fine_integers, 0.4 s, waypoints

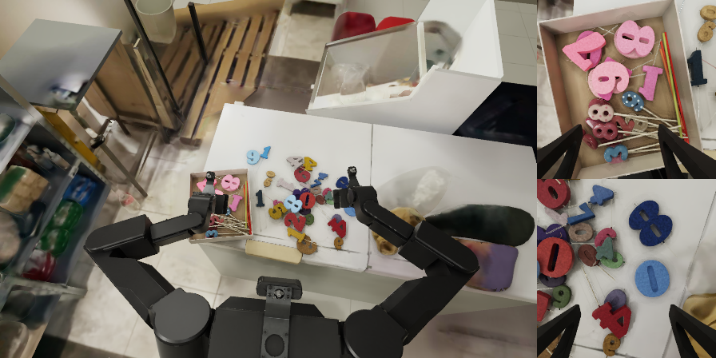R 476 -243 131, 33 5 -94, 16 -99 0, 85. L 420 244 140, 44 -1 -90, -2 -100 1, 75. Camera 6 22 1140, 46 3 -89, 8 -100 1
47570,-24275,13111,-30624,-2425,-5336,8540,41992,24405,13959,30504,-314,7086,7481

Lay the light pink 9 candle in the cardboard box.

done
